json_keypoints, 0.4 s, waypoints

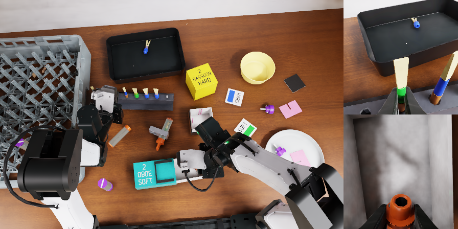R 185 -78 22, 0 32 -95, 100 2 0, 25. L 436 175 60, 90 -28 -34, -30 -95 0, 7. Camera 21 11 915, 36 -2 -93, -8 -100 -1
{"right": {"points": [185.1, -116.9, 135.2, 162.3, -78.4, 21.6, 207.4, -77.6, 21.7]}, "left": {"points": [327.9, 209.0, 100.5, 431.6, 162.3, 59.9, 439.8, 188.5, 60.0]}}

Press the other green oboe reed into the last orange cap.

{"right": {"points": [187.2, -111.3, 139.5, 165.9, -72.3, 26.2, 206.5, -70.0, 26.7]}, "left": {"points": [328.0, 207.6, 101.8, 432.5, 164.9, 59.8, 438.9, 185.8, 60.0]}}
